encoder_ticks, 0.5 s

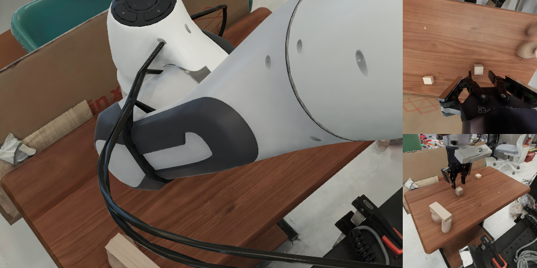R joints 16 31 -7 -114 4 145 -4, 601 102 56, -1 0 -100, -19 98 0, 55. Camera 259 283 822, 38 -28 -88, -60 -80 0
2231,2402,1971,755,2093,3702,2002,55

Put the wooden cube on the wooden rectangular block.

2231,2399,1970,749,2093,3702,2003,55
